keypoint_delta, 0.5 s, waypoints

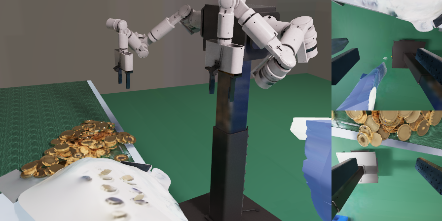R -230 569 1994, -1 100 2, -51 -3 86, 94. L 196 399 1263, -1 100 0, -54 -1 84, 94. Base. Camera 868, 0 34 94, 100 0 0

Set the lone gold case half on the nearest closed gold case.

L500500500500500500500500500 B520514525
